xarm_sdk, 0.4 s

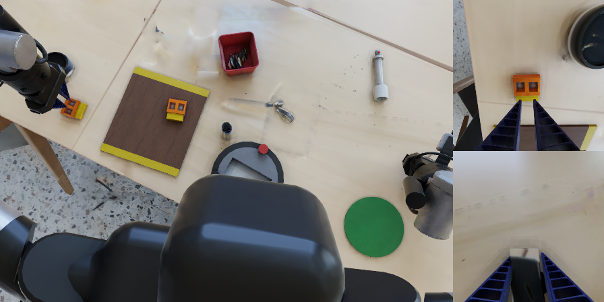R 347 -484 16, 55 -29 -78, -34 -93 11, 42. L 364 454 57, 0 0 -100, 99 -17 0, 19. Camera 92 -1 983, 21 3 -98, 14 -99 0
right.set_servo_cartesian([347.1, -483.9, 15.7, 172.2, -37.7, -15.4])
right.set_gripper_position(341)
left.set_servo_cartesian([363.8, 454.2, 57.2, -179.9, 0.3, 80.2])
left.set_gripper_position(157)

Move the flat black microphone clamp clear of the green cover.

right.set_servo_cartesian([347.5, -484.6, 15.6, 172.2, -37.8, -15.2])
right.set_gripper_position(461)
left.set_servo_cartesian([363.9, 457.8, 57.6, -180.0, 0.1, 80.5])
left.set_gripper_position(151)
